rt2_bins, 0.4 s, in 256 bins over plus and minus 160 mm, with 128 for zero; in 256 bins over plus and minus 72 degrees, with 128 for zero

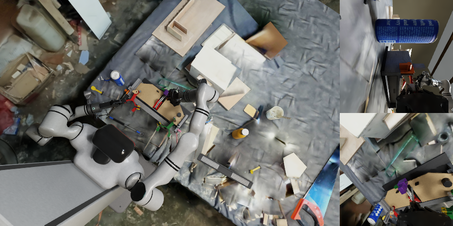R 395 -23 173, -19 49 -85, -56 -77 -31, 10. L 240 173 88, 79 -61 1, -1 0 100, 14. Camera 179 -200 1321, 14 11 -98, 63 -78 0

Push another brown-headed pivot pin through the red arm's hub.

0 114 152 143 133 140 118 255 128 128 128 128 128 128 255
